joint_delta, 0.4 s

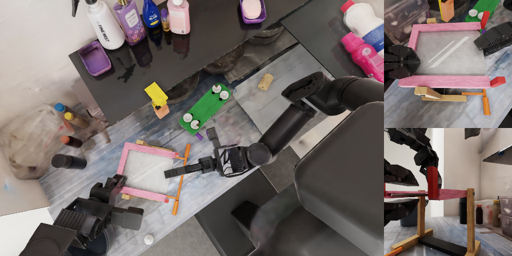R joints -42 -19 117 -93 -135 -32 35, 244 215 168, 35 94 3, 1 3 -100, 26. L joints 95 80 69 -118 -27 -22 -35, 318 350 191, 29 -30 -91, -63 66 -42, 0. Camera 188 155 950, 18 -12 -98, -56 -83 0

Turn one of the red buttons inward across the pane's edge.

R501471511474511493504501
